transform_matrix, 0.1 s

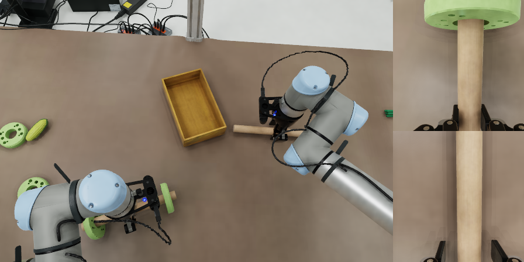R 592 -321 17, 0 0 -100, 100 -3 0, 55. L 297 134 50, 0 1 -100, -93 -37 0, 27. Camera 227 -29 834, 39 -2 -92, 4 -100 4
right matrix: 0.027 1.000 -0.001 0.592 1.000 -0.027 -0.003 -0.321 -0.003 -0.001 -1.000 0.017; gripper: 0.055
left matrix: 0.369 -0.929 -0.005 0.297 -0.929 -0.369 0.011 0.134 -0.012 0.000 -1.000 0.050; gripper: 0.027

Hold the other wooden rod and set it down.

right matrix: 0.029 1.000 -0.001 0.592 1.000 -0.029 -0.003 -0.321 -0.003 -0.001 -1.000 0.016; gripper: 0.014
left matrix: 0.369 -0.929 -0.005 0.297 -0.929 -0.369 0.012 0.135 -0.013 0.000 -1.000 0.048; gripper: 0.050
